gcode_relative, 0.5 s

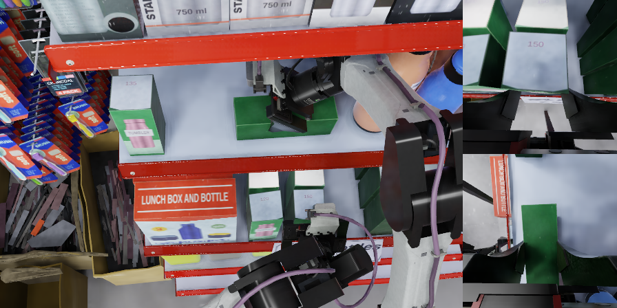R 433 -90 49, 9 71 -70, 100 -9 4, 58. L 272 -170 -213, 90 -5 -43, -5 -100 0, 86. Camera 18 32 884, 38 -4 -93, -11 -99 0

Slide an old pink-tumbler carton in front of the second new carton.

T1 G91 G1 X3.7 Y0.6 Z25.3 A0.1 B-5.2 C0.0 S22.2
T2 G91 G1 X-24.3 Y4.2 Z12.5 A0.9 B5.3 C0.1 S86.7
